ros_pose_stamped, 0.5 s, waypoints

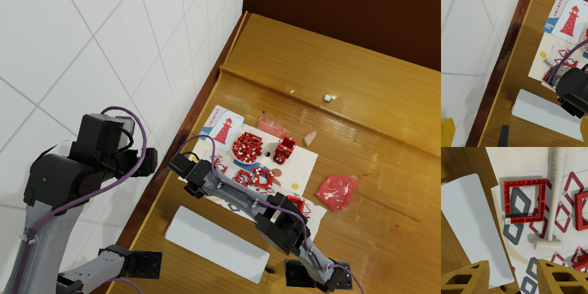R 270 92 112, 13 6 -99, 78 -62 6, 32. L 270 252 409, 48 -1 -88, 0 -100 1, 93. Camera 75 21 997, 36 1 -93, 5 -100 1
right_pose: {position: {x: 0.2696, y: 0.0918, z: 0.1119}, orientation: {x: 0.899, y: 0.433, z: 0.069, w: 0.001}}
right_gripper: {position: 0.0319}
left_pose: {position: {x: 0.2695, y: 0.2522, z: 0.4091}, orientation: {x: 0.969, y: 0.002, z: 0.246, w: 0.004}}
left_gripper: {position: 0.0930}

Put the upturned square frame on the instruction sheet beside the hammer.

right_pose: {position: {x: 0.2638, y: 0.0832, z: 0.1238}, orientation: {x: 0.897, y: 0.438, z: 0.059, w: 0.006}}
right_gripper: {position: 0.0331}
left_pose: {position: {x: 0.2695, y: 0.2523, z: 0.4093}, orientation: {x: 0.969, y: 0.002, z: 0.246, w: 0.004}}
